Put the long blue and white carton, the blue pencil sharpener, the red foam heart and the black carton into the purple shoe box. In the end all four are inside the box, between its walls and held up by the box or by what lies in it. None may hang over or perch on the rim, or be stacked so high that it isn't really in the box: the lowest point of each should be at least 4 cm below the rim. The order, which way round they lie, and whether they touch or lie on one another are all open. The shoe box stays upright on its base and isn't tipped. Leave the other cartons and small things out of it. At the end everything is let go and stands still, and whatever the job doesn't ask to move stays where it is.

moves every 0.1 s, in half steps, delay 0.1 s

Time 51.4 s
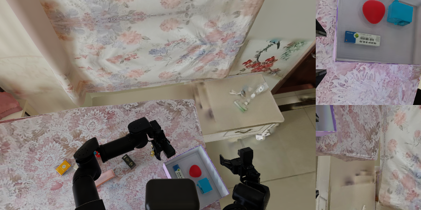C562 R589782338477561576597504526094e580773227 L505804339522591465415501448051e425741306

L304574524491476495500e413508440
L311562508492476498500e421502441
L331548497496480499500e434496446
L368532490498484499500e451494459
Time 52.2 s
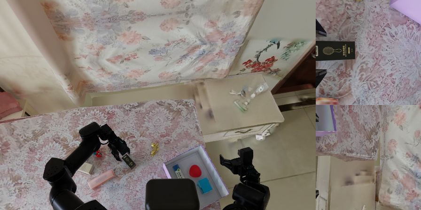C562 R589782338477561576597504526094e580773227 L453821341532588466427500432051e403742290

hold
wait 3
L504508499500498500519
L507518496500498500519
L511526491500500500513
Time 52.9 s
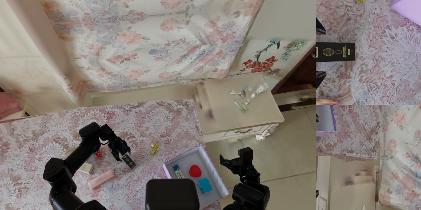C562 R589782338477561576597504526094e580773227 L453821341533588466428500431062e403742290

L511528489
L511526489
L511524491499498502500
L511522491
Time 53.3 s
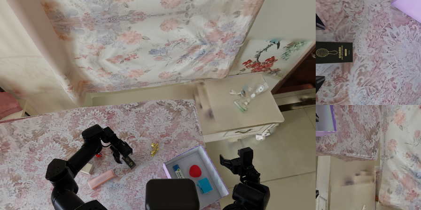C562 R589782338477561576597504526094e580773227 L455826340533588467428500431070e404744290

L511520491
L508518492
L506516493
L506516493
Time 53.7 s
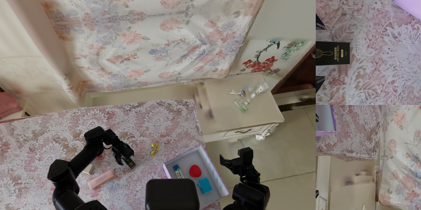C562 R589782338477561576597504526094e580773227 L457830338532589467429500430070e406746290

L508514494
L506514493498498499500
L505512495
L504512495
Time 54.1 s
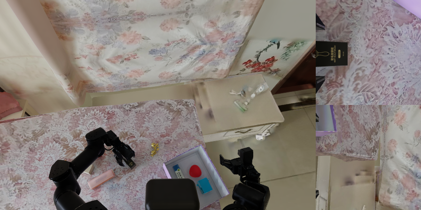C562 R589782338477561576597504526094e580773227 L458832338533588467429500430070e406747290

L505510497
L503510497
L503506497
L503506497500500500460
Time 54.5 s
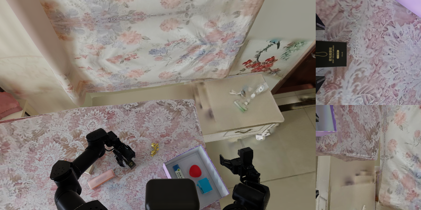C562 R589782338477561576597504526094e580773227 L458834337533588467429500429070e407747290

L505508497500500500460
L503506497500500500464
L503504497500500500484
L501504496500500500486
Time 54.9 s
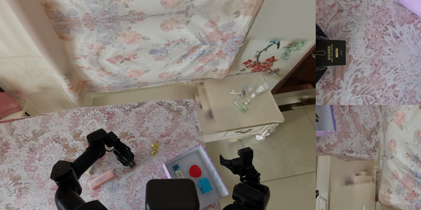C562 R589782338477561576597504526094e580773227 L459835337533588467429500429038e407748289

L501502498500500500486
L501494498500502500486
L503484497
L501486498
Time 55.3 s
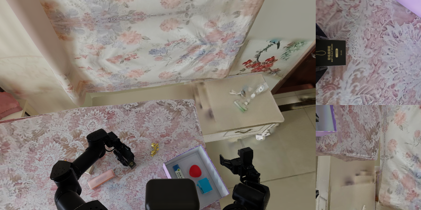C562 R589782338477561576597504526094e580773227 L459834336533588467429500430038e407747289

L499494502
hold
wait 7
L506490502500498500490e496498499
L517462505499496496490e488492497
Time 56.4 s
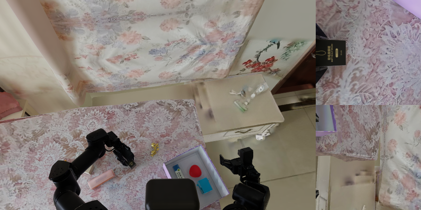C562 R589782338477561576597504526094e580773227 L459832337533588467429500430038e406747289

L531424507496496491490e481484495
L539394502495496488490e474478495
L543374493493498488490e471474492
L537372479491502489490e471472492
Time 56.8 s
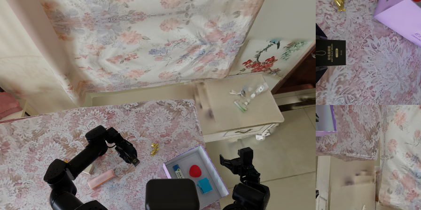C562 R589782338477561576597504526094e580773227 L466816336540584464431501427038e402744288

L531382469490506491490e475474493
L519404468491506493490e479478492
L512440478495504496490e485486494
L503476490e493494496
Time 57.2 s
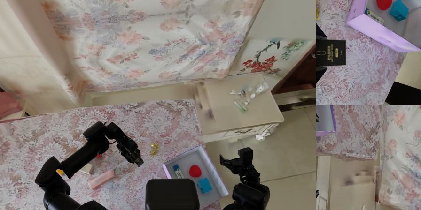C562 R589782338477561576597504526094e580773227 L472795331543579457429500429038e398739286

L499496496
L498500499
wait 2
L520504495501502498490e507504504
L578508482497504497490e531516523
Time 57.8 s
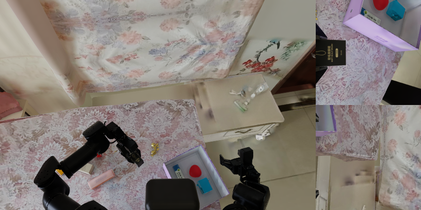C562 R589782338477561576597504526094e580773227 L472792330543579456429500430038e399739287

L649510458493508494490e564528547
L700506431495516495490e592532563
L713502408499522498490e613528571
L699496389502524501490e621518567
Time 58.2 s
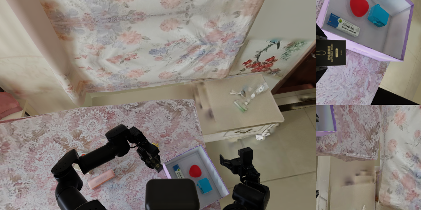C562 R589782338477561576597504526094e580773227 L503794321543576451425500433038e411744296

L665496386505522504490e613506556
L619496400507518504490e595500541
L568500434505512504490e560496523
L525500472504506501490e525498509
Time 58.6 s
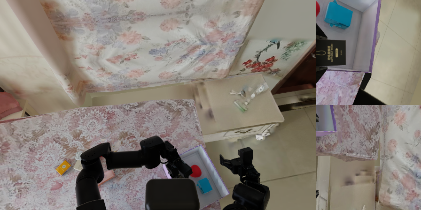C562 R589782338477561576597504526094e580773227 L533794301535578449418500443038e431746306

L504502495
hold
hold
hold
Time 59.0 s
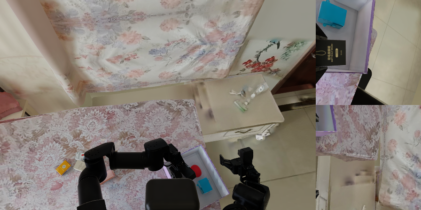C562 R589782338477561576597504526094e580773227 L535794299534579449417500445038e435746306

L508524500501500502490e511510497
L529580500507496506490e538532484
L548642484512496510490e567558467
L550674462513500514490e582568452
L543660450513504514490e578560449
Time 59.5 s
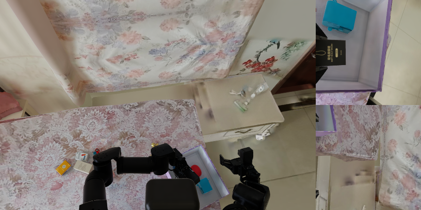C562 R589782338477561576597504526094e580773227 L542813300532585457418502443038e442752303

L527606456508506508490e554540461
L511544474e524518482
L502510492
hold
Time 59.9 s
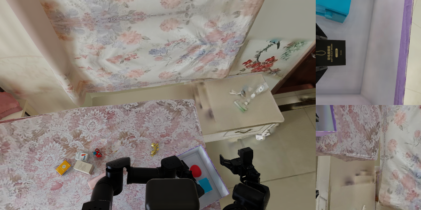C562 R589782338477561576597504526094e580773227 L546831294526588461416500445038e452759297

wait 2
L502502499
L502506499
L502508499
L501508498
L501508498499498502490
